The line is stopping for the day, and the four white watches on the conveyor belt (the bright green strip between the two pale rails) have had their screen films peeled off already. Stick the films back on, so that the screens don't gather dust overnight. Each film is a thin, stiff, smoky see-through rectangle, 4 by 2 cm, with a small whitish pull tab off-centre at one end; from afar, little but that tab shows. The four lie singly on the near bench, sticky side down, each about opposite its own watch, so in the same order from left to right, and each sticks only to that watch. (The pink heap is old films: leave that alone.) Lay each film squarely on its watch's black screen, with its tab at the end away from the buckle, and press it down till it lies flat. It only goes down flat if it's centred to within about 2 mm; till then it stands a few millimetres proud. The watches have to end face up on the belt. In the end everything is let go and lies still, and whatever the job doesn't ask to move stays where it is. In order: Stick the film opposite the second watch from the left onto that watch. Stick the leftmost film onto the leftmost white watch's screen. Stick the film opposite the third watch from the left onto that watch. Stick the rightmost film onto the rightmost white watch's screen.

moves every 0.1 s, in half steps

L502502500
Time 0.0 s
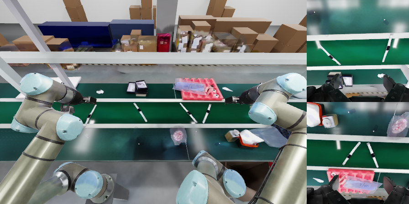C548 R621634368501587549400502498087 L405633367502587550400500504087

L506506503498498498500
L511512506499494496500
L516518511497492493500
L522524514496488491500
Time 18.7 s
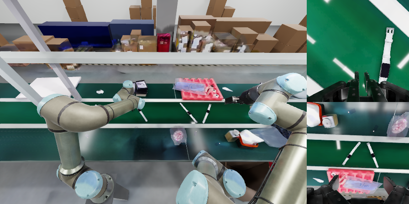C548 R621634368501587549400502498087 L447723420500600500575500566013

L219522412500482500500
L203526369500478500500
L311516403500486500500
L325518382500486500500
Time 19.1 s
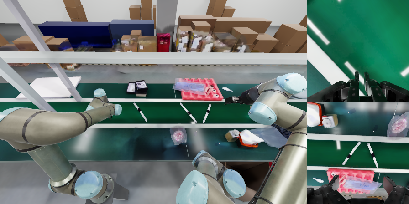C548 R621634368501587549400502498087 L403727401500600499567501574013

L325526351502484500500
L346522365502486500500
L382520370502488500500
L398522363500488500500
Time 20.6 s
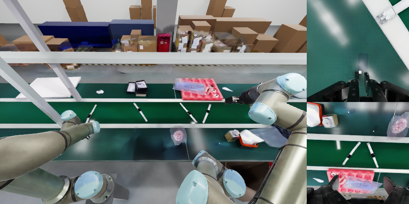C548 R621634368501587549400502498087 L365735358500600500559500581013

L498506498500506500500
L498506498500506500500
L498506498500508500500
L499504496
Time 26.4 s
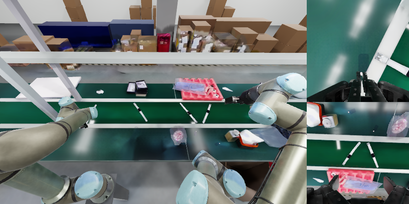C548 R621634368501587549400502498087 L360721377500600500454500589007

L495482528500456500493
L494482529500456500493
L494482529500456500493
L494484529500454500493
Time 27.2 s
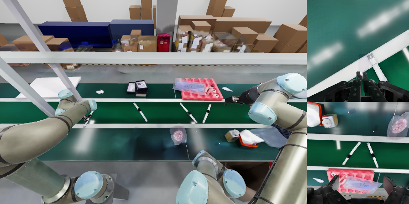C548 R621634368501587549400502498087 L357715388500600500413500549007

L497490518500472500493
L499496508500488500493
hold
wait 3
L496506520500494500493
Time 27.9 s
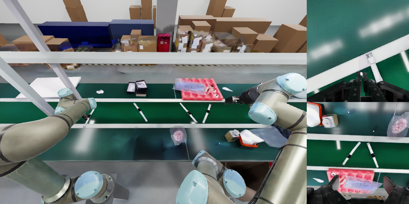C548 R621634368501587549400502498087 L357714389500600499409500541007

L485526568500480500493
L472554627500462500493
L464582658502454500493
L466590648500454500493
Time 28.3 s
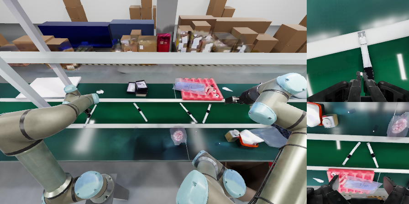C548 R621634368501587549400502498087 L352724411500600500402500519007

L477572601500468500493
L491536547500484500493
L500510510
hold
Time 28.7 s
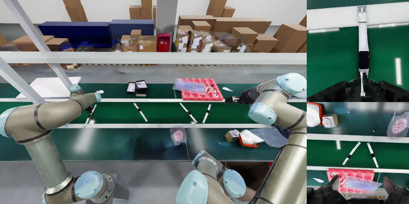C548 R621634368501587549400502498087 L350731421500600500400500509007

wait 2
L498502498500498500493
L496504497500496500493
L494506497500494500493
L494506497
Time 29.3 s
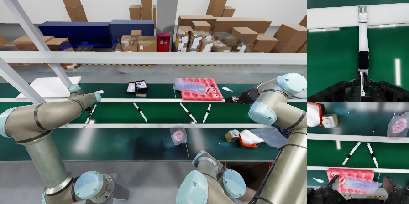C548 R621634368501587549400502498087 L349731421500600500400500507007

L497508495500496500493
L497508495500496500493
L497506495
L498506498
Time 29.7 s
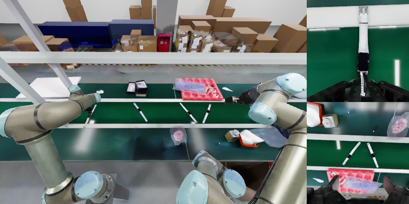C548 R621634368501587549400502498087 L349732420499600500400499505007

L498508498
L500508500
L500508500
L500508498
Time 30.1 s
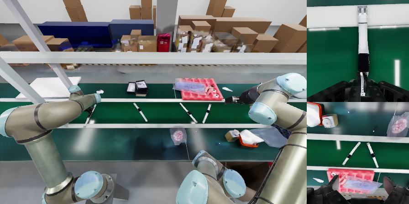C548 R621634368501587549400502498087 L349733420499600500400499504007

L500508498
L500508498
L500506500
L500506500
L500506500
L500506500
L500506500
L500506500
L500506500
L500506500
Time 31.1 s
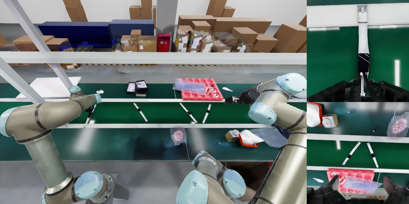C548 R621634368501587549400502498087 L349734420499600500400499504007

L500504500
L500504500
L500504500
L500504500
L500504500498500500514
L500504500498500500507
L500504498500500500513
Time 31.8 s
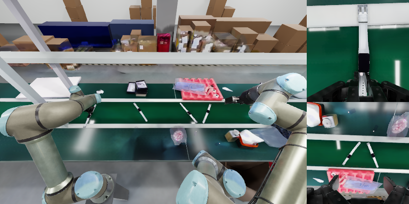C548 R621634368501587549400502498087 L349734420500600500400500504015

L500502498
L500488498500500500540
L498476500498498500540
L494440497500498500540
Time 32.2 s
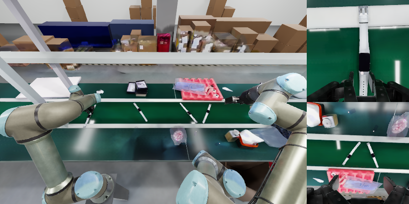C548 R621634368501587549400502498087 L349732420500600499400500504040

L491412496500500500540
L480386486500500500540
L471380482500500500528
L460380472500500500515
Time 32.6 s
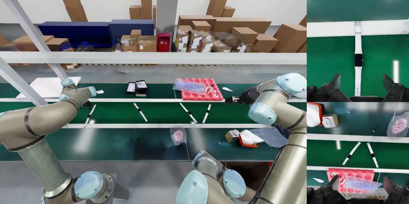C548 R621634368501587549400502498087 L345712417500600499400500504086

L457384469
L472428478
L487468492
hold
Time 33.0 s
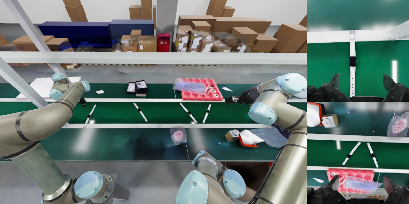C548 R621634368501587549400502498087 L341701414500600499400500504087

hold
R503514507498500502500
R509552526491504506500
R512612553481508513500
R505674572473512515500
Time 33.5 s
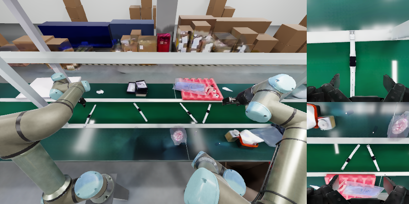C548 R622643372499590544400499501087 L341701414500600499400500504087

R486724575466514516500
R458758561463516513500
R432774538460518509500
R413772506459516502500
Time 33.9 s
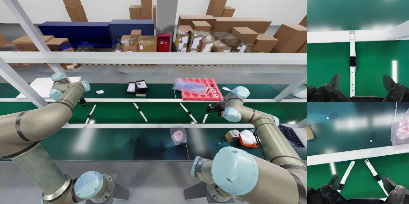C548 R614694384495598520401492513087 L341701414500600499400500504087

R407750476462516497500
R413712453469512492500
R430660448477510492500
R457598459487506493500
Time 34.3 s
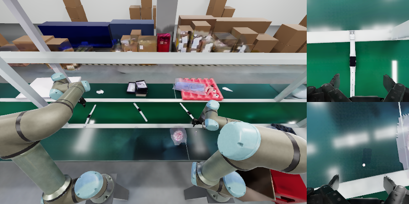C548 R600730376499600502402499522087 L341701414500600499400500504087

R481542480494502497500
R495510495
hold
hold
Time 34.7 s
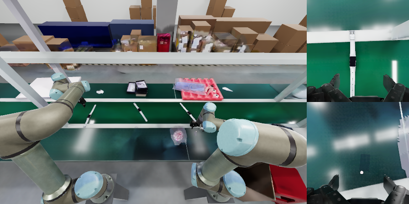C548 R598733375500600500403500522087 L341701414500600499400500504087

hold
hold
R500502500500502500460
R500504500500504500460
R500506500500506500460
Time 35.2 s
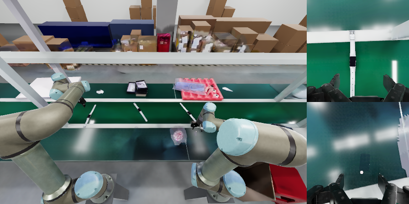C548 R598733375500600500403500524062 L341701414500600499400500504087

R498506500500504500460
R498506498500504500460
R498506498500504500469
R500506498500504500485
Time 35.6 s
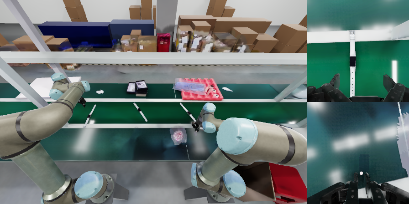C548 R598734375500600500404500526014 L341701414500600499400500504087

R500506500500504500500
R500506498500504500500
R498506498500506502500
R498506498
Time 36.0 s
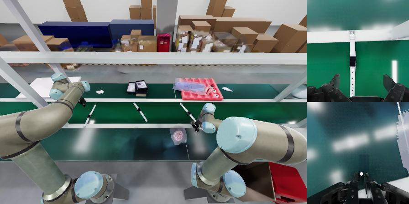C548 R598735375500600500404500529014 L341701414500600499400500504087

R498506500500504500500
R500506500
R500504498
R500504498
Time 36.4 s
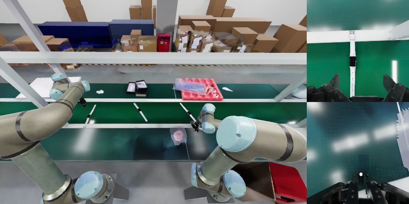C548 R598736375500600500405500530014 L341701414500600499400500504087

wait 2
R500502500
hold
R500502500
R500502500
hold
R500502500
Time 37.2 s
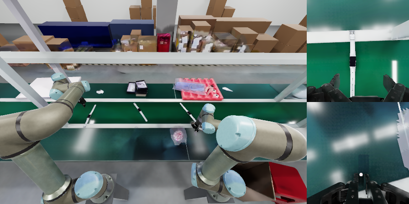C548 R598736375500600500405500530014 L341701414500600499400500504087

R500500500
hold
R500498500
R500496500
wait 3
R500500500
R498502498
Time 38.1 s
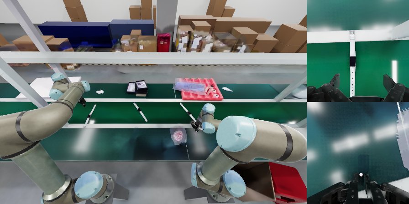C548 R598736375500600500405500530014 L341701414500600499400500504087

R499502496
hold
hold
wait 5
R500500500500500500493
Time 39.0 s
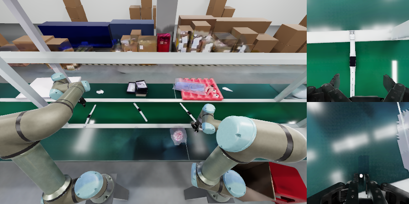C548 R598736374500600500405500530014 L341701414500600499400500504087

R500500500500500500493
R500500500500500500490
hold
R500500500500500500494
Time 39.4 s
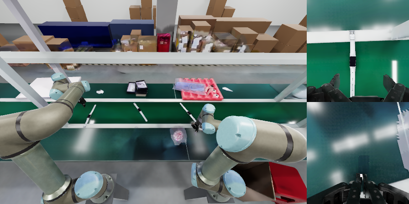C548 R598736374500600500405500530006 L341701414500600499400500504087

R500500500500500500495
hold
hold
R500490500500494500494
R500480500500486500494
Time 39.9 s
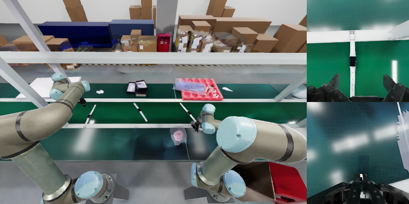C548 R598736374500600500404500528006 L341701414500600499400500504087

R494464531500472500494
R490456561500462500494
R486450583500454500494
R487450579498454500494
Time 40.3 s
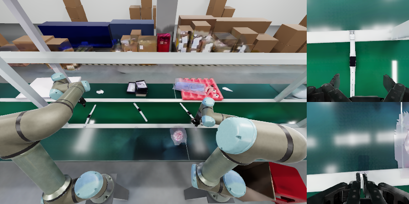C548 R596729383500600500400500508006 L341701414500600499400500504087

R490468551498470500494
R496488522500488500494
hold
hold
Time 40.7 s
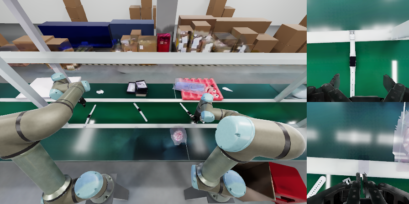C548 R595725389500600500400500495006 L341701414500600499400500504087

hold
hold
R499500518500496500494
R496502566500482500494
R486508628498464500494
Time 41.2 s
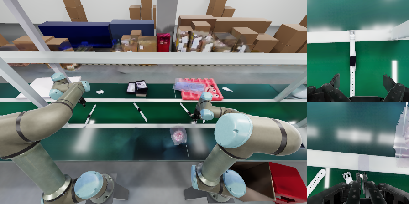C548 R595725397500600500401500489006 L341701414500600499400500504087

R476520669498452500494
R469532677498448500494
R467538653500454500494
R474530603500468500494
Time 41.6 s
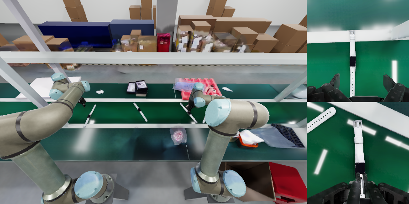C548 R590730426500600500408500460006 L341701414500600499400500504087

R486516544500486502494
R496506511
hold
hold
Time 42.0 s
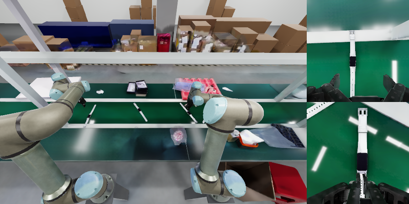C548 R589731430500600500410500456006 L341701414500600499400500504087

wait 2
R502504498
R502506498
R505506497
R503506496500502500494
R505506497
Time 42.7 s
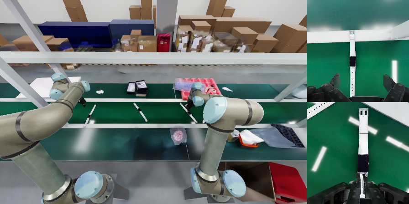C548 R589732429500600500410499457006 L341701414500600499400500504087

R502504498
R502504498
R500506498
R500506500
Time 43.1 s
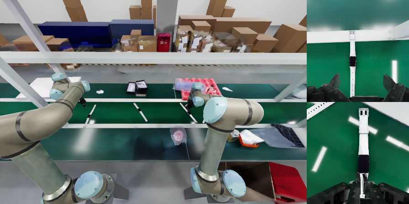C548 R590732429500600500410500457006 L341701414500600499400500504087

R500506500
R500506500
R500506500
R500506498
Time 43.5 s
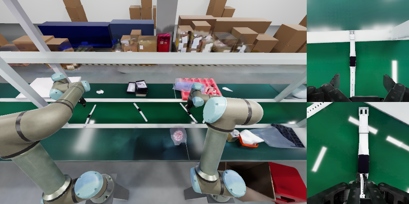C548 R590733430500600500410500457006 L341701414500600499400500504087

R500506498
R500504498
R500504500
R500504500
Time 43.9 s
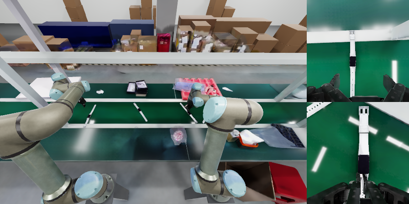C548 R590734429500600500410500457006 L341701414500600499400500504087

R500504500
hold
hold
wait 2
R500502500500500500514
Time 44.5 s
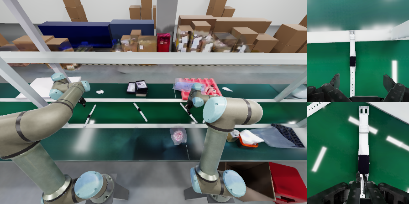C548 R590734429500600500410500457006 L341701414500600499400500504087

R500502500500500500508
R500500500500500500508
hold
R500488498
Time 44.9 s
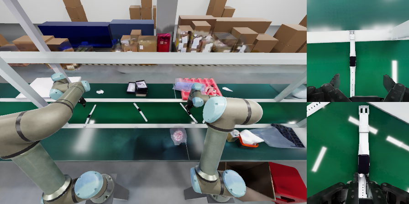C548 R590734429500600500410499457014 L341701414500600499400500504087

R500476498
R500450498500518498500
R502430498500534498500
R505416493500546498500
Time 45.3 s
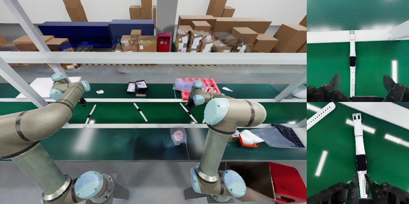C548 R590726428500600499405500470014 L341701414500600499400500504087

R507414487502544500500
R512422480502544500500
R515430476502544500500
R509460483500528500500
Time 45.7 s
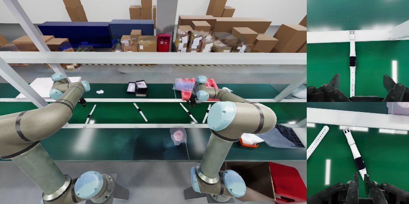C548 R592713425500600500400500497014 L341701414500600499400500504087

R503482493500512500500
hold
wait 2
R514500492500504500500
R550506471500516500500
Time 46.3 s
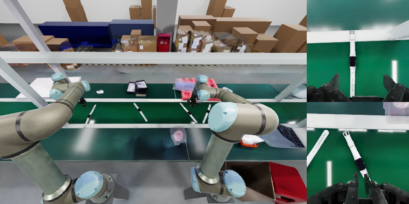C548 R592712424500600500400500499014 L341701414500600499400500504087

R602514436500534500500
R643524399500550500500
R664534362500562500500
R662542329502570500500
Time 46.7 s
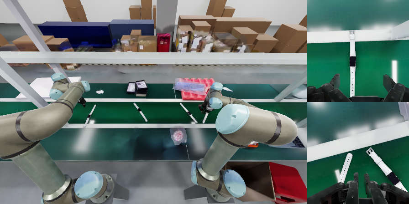C548 R619717403500600499405500532014 L341701414500600499400500504087

R647550306502574500500
R618554296500576498500
R584556300500574500500
R551554314500568500500
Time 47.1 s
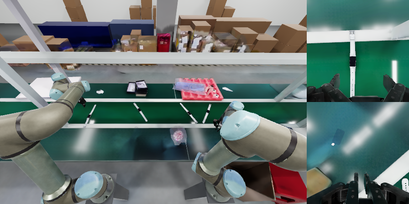C548 R638726371500600499427500568014 L341701414500600499400500504087

R526550342500558500500
R508540381500544498500
R502526427500528498500
R500512469500512500500
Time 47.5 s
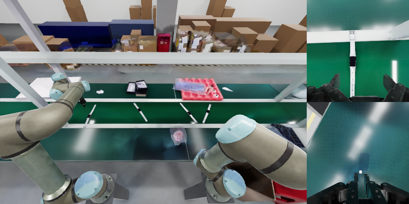C548 R641734347500600500451500587014 L341701414500600499400500504087

R499502494
hold
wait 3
R500502500500502500500
R500504500500506500500
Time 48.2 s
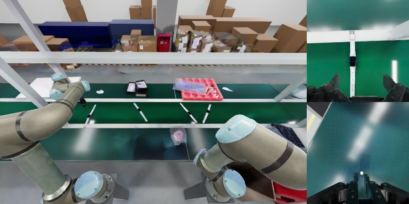C548 R641734346500600500453500588014 L341701414500600499400500504087

R500506500500508500500
R498506500500506500500
R498506500500506500500
R496506499
